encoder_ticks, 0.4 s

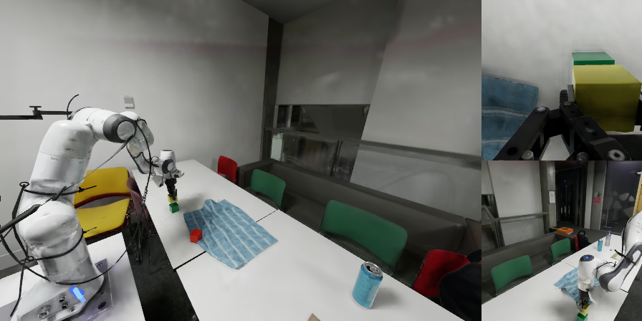R joints 10 23 24 -124 -15 144 45, 466 319 105, -1 0 -100, 0 100 0, 50. Camera 158 -706 708, 64 70 -31, 74 -67 3
2166,2310,2317,640,1875,3690,2564,50

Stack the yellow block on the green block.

2172,2321,2312,651,1872,3692,2566,10
